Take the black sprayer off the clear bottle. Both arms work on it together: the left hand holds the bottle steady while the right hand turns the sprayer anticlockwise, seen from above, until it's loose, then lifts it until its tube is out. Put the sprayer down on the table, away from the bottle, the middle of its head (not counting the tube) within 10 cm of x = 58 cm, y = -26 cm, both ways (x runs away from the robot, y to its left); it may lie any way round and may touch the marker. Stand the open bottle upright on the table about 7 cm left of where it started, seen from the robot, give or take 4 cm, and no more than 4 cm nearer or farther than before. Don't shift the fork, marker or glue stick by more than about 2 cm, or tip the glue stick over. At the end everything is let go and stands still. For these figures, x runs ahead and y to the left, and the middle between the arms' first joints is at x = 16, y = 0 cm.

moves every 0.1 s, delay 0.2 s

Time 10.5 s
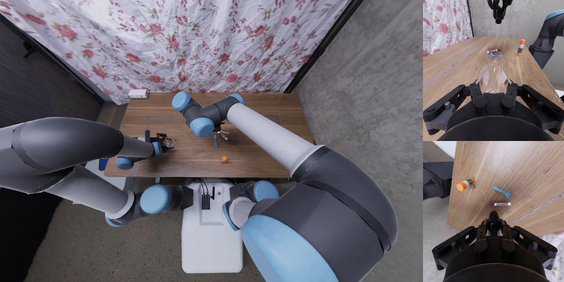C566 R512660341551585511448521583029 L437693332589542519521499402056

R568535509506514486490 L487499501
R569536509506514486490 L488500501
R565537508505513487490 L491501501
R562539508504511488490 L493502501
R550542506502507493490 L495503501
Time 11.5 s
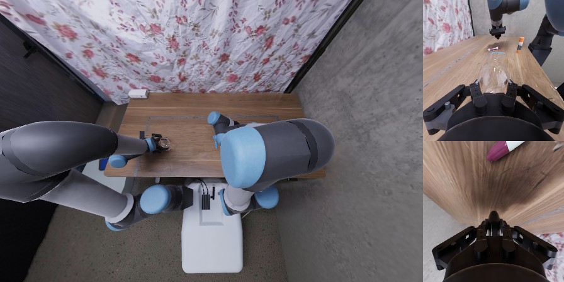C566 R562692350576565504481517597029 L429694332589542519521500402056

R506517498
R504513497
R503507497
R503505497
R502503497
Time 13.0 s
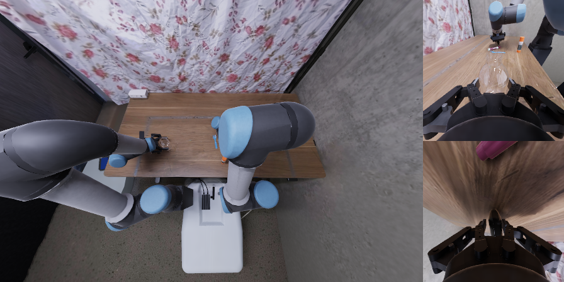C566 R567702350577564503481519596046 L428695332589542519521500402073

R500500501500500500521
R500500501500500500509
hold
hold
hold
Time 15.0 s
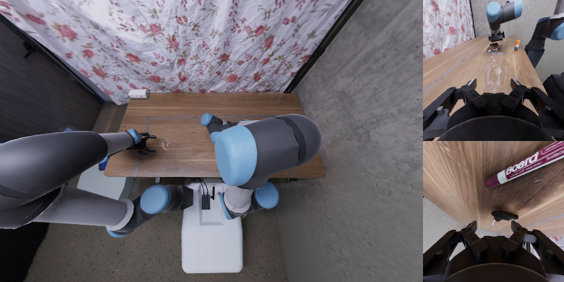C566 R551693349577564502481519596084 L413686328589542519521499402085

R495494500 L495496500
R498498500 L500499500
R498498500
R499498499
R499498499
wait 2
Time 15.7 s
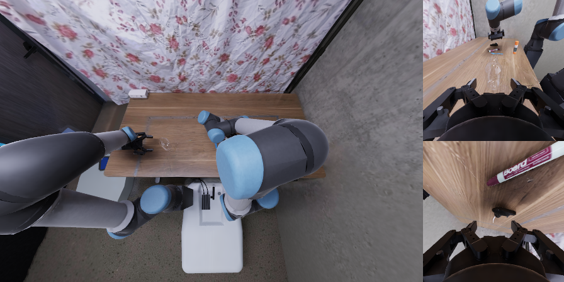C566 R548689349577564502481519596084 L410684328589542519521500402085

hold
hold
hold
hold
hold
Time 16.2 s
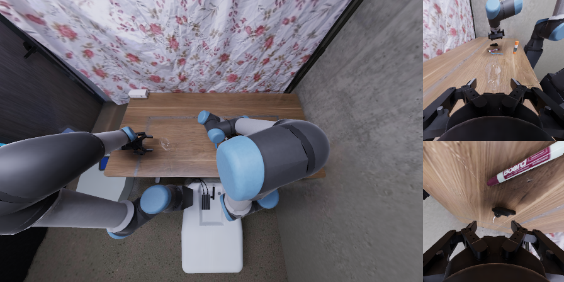C566 R548688349577564503481519596084 L410684328589542519521500402085

hold
hold
hold
hold
hold
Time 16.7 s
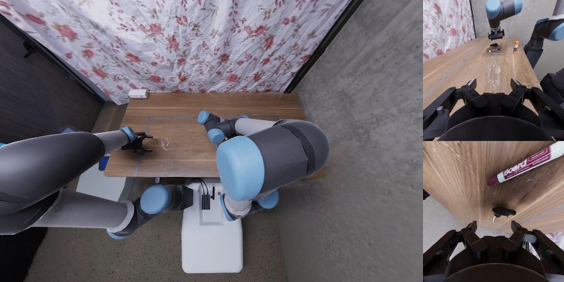C566 R548688349577564503481519596084 L410684328589542519521500402085

hold
hold
hold
hold
hold
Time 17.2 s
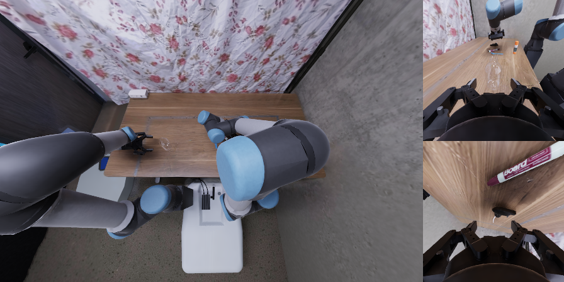C566 R548688349577564503481519596084 L410684328589542519521500402085

done
